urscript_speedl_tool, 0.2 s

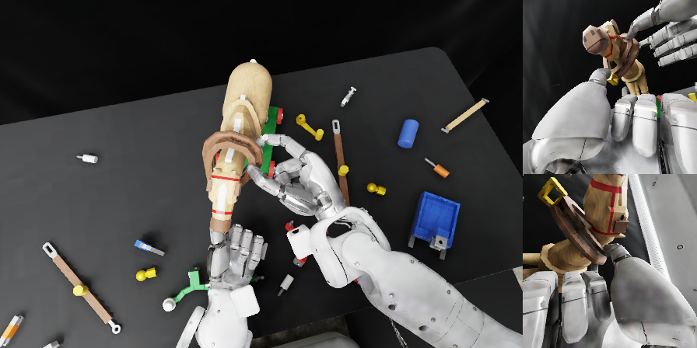R -12 500 203, -96 -19 20, -15 -22 -96, 27, tips -40 -83 193, -38 -119 195, -18 -80 94, 2 -81 88, 23 -81 82. L -60 584 148, 13 -70 70, 25 71 66, 44, tips -44 75 196, -43 128 197, -17 77 97, 3 78 91, 24 78 85. Camera 727, 0 94 34, 100 0 0

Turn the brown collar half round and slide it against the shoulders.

speedl(in_tool([0.000, 0.000, 0.000, 0.00, 0.00, 0.00]), a=5) # right
rq_move(255) # right
set_thumb([0.000, 0.000, 0.000]) # right
set_index([0.000, 0.000, 0.000]) # right
set_middle([0.000, 0.000, 0.000]) # right
set_ring([0.000, 0.000, 0.000]) # right
set_little([0.000, 0.000, 0.000]) # right
speedl(in_tool([-0.011, 0.000, 0.009, 0.00, 0.00, 0.00]), a=5) # left
rq_move(141) # left
set_thumb([0.000, 0.000, 0.000]) # left
set_index([0.000, 0.000, 0.000]) # left
set_middle([0.000, 0.000, 0.000]) # left
set_ring([0.000, 0.000, 0.000]) # left
set_little([0.000, 0.000, 0.000]) # left
